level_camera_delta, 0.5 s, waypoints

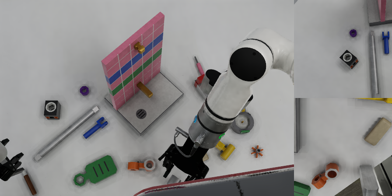R 62 734 107, -29 87 -41, 82 0 -58, 34. L -273 689 150, 12 88 45, 72 24 -65, 33. Camera 831, 0 93 36, 100 0 0

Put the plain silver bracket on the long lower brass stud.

R503535504500499500501 L500500500500500500501
